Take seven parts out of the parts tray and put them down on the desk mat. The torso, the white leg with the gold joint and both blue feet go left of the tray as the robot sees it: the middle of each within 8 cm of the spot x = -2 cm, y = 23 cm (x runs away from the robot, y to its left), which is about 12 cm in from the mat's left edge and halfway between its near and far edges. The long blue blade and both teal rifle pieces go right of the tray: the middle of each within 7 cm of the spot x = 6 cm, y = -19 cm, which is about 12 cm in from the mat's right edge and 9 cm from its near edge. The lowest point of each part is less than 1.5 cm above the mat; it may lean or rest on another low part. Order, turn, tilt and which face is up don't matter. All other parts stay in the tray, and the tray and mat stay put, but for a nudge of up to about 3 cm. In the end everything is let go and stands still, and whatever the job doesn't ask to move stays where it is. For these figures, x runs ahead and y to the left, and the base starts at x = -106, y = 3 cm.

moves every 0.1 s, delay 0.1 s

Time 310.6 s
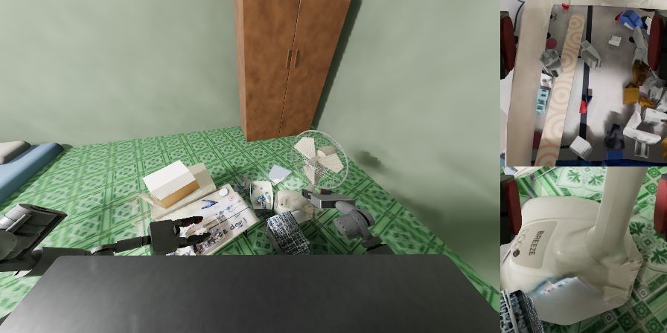C545 R607699390503568573600498498106e612633241 L425725341568559543554499416106e345593273 E500545

L498497503
L499492502
L499488502
L499486503
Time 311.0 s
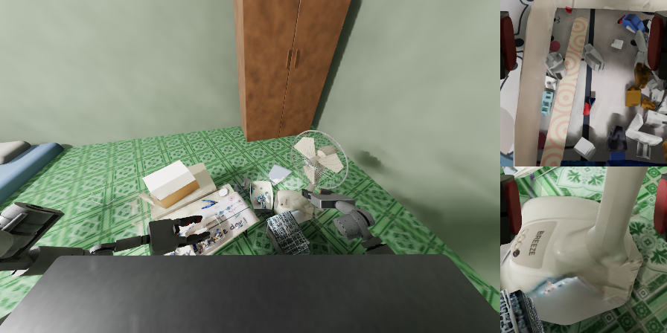C545 R607699390503568573600498498106e612633241 L425722342568559544555499416106e344592273 E500545

L499492502
L501492501
L503489500
L503486500
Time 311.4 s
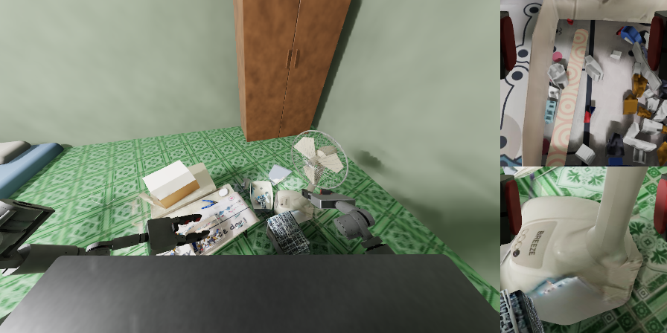C545 R607699390503568573600498498106e612633241 L425718342568559543555499416106e341588273 E500545

L502488500
L506493498501498500500
L510497496501496499500
L510498495500495499500
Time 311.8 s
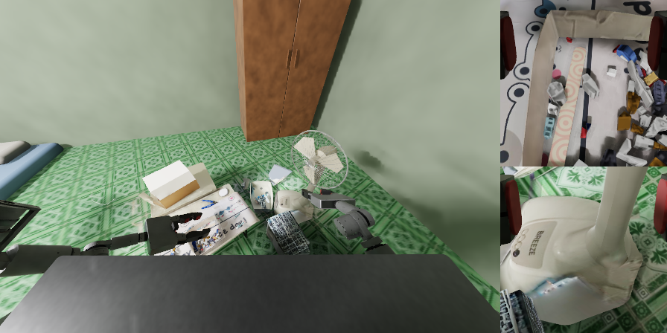C545 R607699390503568573600498498106e612633241 L427713342567558546556500417106e338585271 E500545

L509500493500496500500
L508500495500496500500
L507499497500497499500
L505500496500498499500
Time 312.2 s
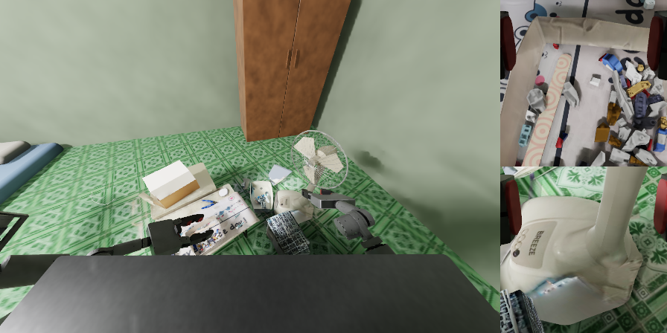C545 R607699390503568573600498498106e612633241 L432713340565558549561499420106e337587265 E500545

L505499497500497500500
L505499497500497500500
L505500496500498500500
L505500497500498500500
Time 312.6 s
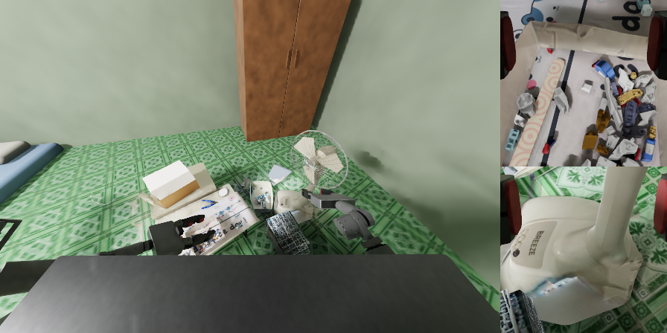C545 R607699390503568573600498498106e612633241 L434712339563557552564500423106e336589262 E500545

L505500498500498499500
L504500497
L503500498500498500500
L503500498e500505491
